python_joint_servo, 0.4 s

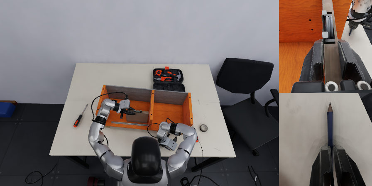R joints -83 -47 86 -7 -42 -78 55, 172 -137 13, -14 -18 -97, -84 54 2, 6. L joints -80 56 -45 28 -48 15 -83, 319 53 208, -8 -90 -43, -100 9 -1, 15. Camera -114 48 1094, 54 -3 -84, -2 -100 2
right.servo_j([-1.449, -0.821, 1.500, -0.123, -0.741, -1.359, 0.968])
right.gripper.move(0.006)
left.servo_j([-1.395, 0.976, -0.782, 0.491, -0.833, 0.256, -1.443])
left.gripper.move(0.015)

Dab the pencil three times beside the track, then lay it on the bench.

right.servo_j([-1.528, -0.864, 1.548, -0.191, -0.635, -1.315, 1.022])
right.gripper.move(0.000)
left.servo_j([-1.398, 0.970, -0.789, 0.499, -0.828, 0.262, -1.448])
left.gripper.move(0.000)
